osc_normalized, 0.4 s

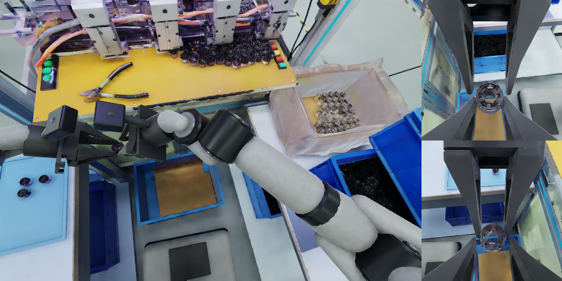R 439 83 252, 4 79 -62, 100 -5 0, 32. L 440 109 246, -4 -85 -52, -100 4 0, 25. Camera 268 -40 652, 37 -14 -92, -16 -98 9

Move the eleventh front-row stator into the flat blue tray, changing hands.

[-0.008, -0.072, 0.049, -0.010, 0.000, -0.034, 0.31, 0.004, 0.078, 0.044, 0.000, 0.002, 0.028, 0.55]
